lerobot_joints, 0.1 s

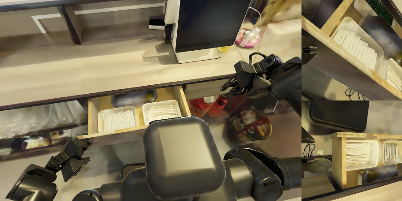R joints 44 -80 -59 -124 -31 31 85, 346 -339 119, 10 52 -85, 99 -5 9, 24. L joints 89 51 58 -142 28 14 -29, 277 336 -68, 58 -46 -67, -77 -57 -28, 0. Camera 5 69 745, 49 -9 -87, -17 -98 0
{"right_j1.pos": 43.7, "right_j2.pos": -80.4, "right_j3.pos": -58.6, "right_j4.pos": -123.8, "right_j5.pos": -31.3, "right_j6.pos": 31.0, "right_j7.pos": 84.9, "right_grip.pos": 23, "left_j1.pos": 88.6, "left_j2.pos": 50.5, "left_j3.pos": 58.4, "left_j4.pos": -142.1, "left_j5.pos": 27.8, "left_j6.pos": 14.1, "left_j7.pos": -29.2, "left_grip.pos": 0}

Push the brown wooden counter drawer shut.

{"right_j1.pos": 43.7, "right_j2.pos": -80.4, "right_j3.pos": -58.6, "right_j4.pos": -123.8, "right_j5.pos": -31.3, "right_j6.pos": 31.0, "right_j7.pos": 84.9, "right_grip.pos": 23, "left_j1.pos": 86.6, "left_j2.pos": 52.2, "left_j3.pos": 57.0, "left_j4.pos": -142.0, "left_j5.pos": 30.2, "left_j6.pos": 16.3, "left_j7.pos": -25.9, "left_grip.pos": 0}
